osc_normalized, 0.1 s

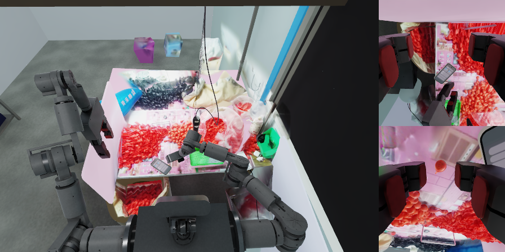R 564 51 21, 40 18 -90, -40 92 1, 63. L 463 409 363, 0 3 -100, 100 2 0, 106. Camera -106 -6 1230, 62 -4 -78, -4 -100 1

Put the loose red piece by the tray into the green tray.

[0.000, 0.000, 0.000, 0.000, 0.000, 0.000, -0.04, 0.000, 0.000, 0.000, 0.000, 0.000, 0.000, -1.00]
